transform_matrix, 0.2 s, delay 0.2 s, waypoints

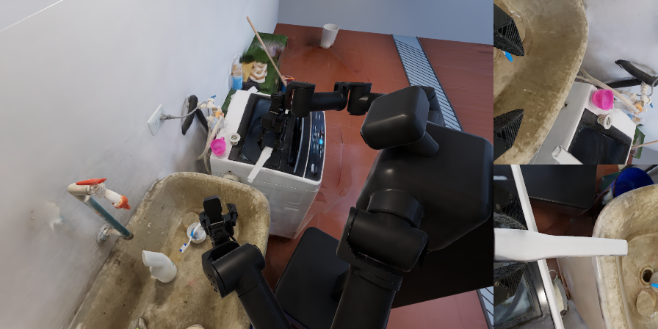R 455 -121 196, -3 37 -93, 100 8 0, 45. L 456 246 231, 58 -56 -59, -66 -75 6, 70. Camera 145 520 1018, 33 -51 -79, -83 -55 0
right matrix: -0.079 0.996 -0.032 0.455 0.927 0.085 0.366 -0.121 0.367 -0.001 -0.930 0.196; gripper: 0.045
left matrix: 0.473 -0.660 0.583 0.456 -0.351 -0.748 -0.563 0.246 0.808 0.062 -0.586 0.231; gripper: 0.070

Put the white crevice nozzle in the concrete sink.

right matrix: -0.081 0.996 -0.030 0.455 0.921 0.086 0.379 -0.113 0.381 0.003 -0.925 0.201; gripper: 0.000
left matrix: 0.198 -0.961 0.192 0.447 -0.709 -0.275 -0.649 0.072 0.677 -0.008 -0.736 0.241; gripper: 0.062
